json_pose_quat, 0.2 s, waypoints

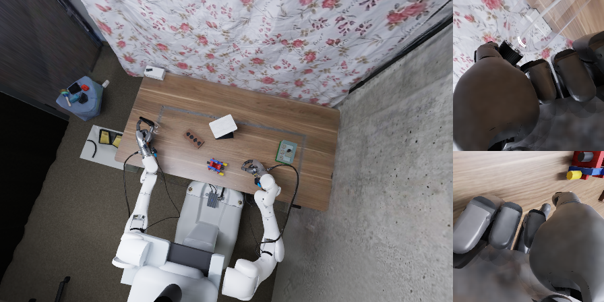R 476 -144 100, -22 74 -63, -69 34 64, 11, tips -23 -160 231, -22 -177 230, 0 -139 141, 17 -145 132, 34 -150 121. L 591 490 149, 96 -22 -20, 21 97 -9, 57, tips -48 136 236, -48 207 235, -8 139 139, 10 147 132, 30 150 125. Camera 310 -83 1305, 19 5 -98, 25 -97 0
{"right": {"position": [0.476, -0.144, 0.100], "rotation": [0.064, -0.387, 0.816, 0.425], "gripper": 0.011, "thumb": [-0.023, -0.160, 0.231], "index": [-0.022, -0.177, 0.230], "middle": [0.000, -0.139, 0.141], "ring": [0.017, -0.145, 0.132], "little": [0.034, -0.150, 0.121]}, "left": {"position": [0.591, 0.490, 0.149], "rotation": [0.626, 0.054, 0.771, -0.100], "gripper": 0.057, "thumb": [-0.048, 0.136, 0.236], "index": [-0.048, 0.207, 0.235], "middle": [-0.008, 0.139, 0.139], "ring": [0.010, 0.147, 0.132], "little": [0.030, 0.150, 0.125]}}

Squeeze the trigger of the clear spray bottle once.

{"right": {"position": [0.476, -0.145, 0.100], "rotation": [0.064, -0.387, 0.816, 0.424], "gripper": 0.010}, "left": {"position": [0.591, 0.492, 0.151], "rotation": [0.626, 0.056, 0.771, -0.099]}}
